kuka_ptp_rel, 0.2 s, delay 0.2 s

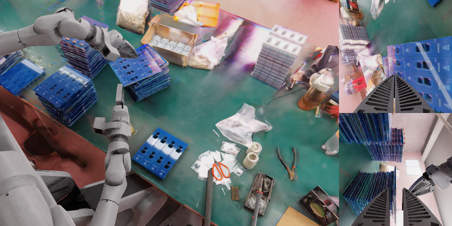R joints -91 -8 -42 -92 -90 11 -8, 438 271 194, 59 81 0, 0 0 100, 31. L joints 97 68 -11 -122 25 11 -58, 573 345 254, 66 -12 -74, -71 22 -67, 0. Camera 105 -446 1089, 37 45 -81, 77 -64 0

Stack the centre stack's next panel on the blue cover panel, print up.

R: PTP_REL {A1 1.87, A2 2.17, A3 -0.66, A4 3.07, A5 -0.36, A6 -0.36, A7 -0.21}
R: GRIP(32.4)
L: PTP_REL {A1 0.06, A2 0.00, A3 -0.09, A4 0.04, A5 -0.05, A6 -0.18, A7 0.01}
